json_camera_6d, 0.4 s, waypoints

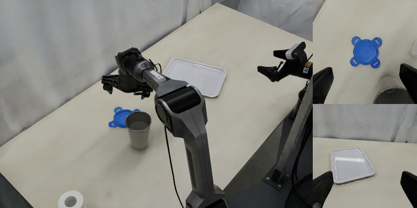R 404 -153 1209, -70 -29 65, 67 -58 47, 99. L -98 -39 1135, -12 38 92, 98 17 6, 99. Camera 964, -1 -69 -72
{"right": {"position": [0.404, -0.153, 1.209], "rotation": [-0.237, -0.763, -0.601, 0.671, -0.576, 0.467], "gripper": 0.099}, "left": {"position": [-0.098, -0.039, 1.135], "rotation": [0.128, -0.910, 0.395, 0.984, 0.165, 0.060], "gripper": 0.099}}

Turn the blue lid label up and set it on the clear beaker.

{"right": {"position": [0.404, -0.153, 1.209], "rotation": [-0.237, -0.763, -0.601, 0.671, -0.576, 0.467], "gripper": 0.099}, "left": {"position": [-0.116, 0.029, 1.249], "rotation": [0.199, -0.818, 0.540, 0.979, 0.139, -0.149], "gripper": 0.099}}
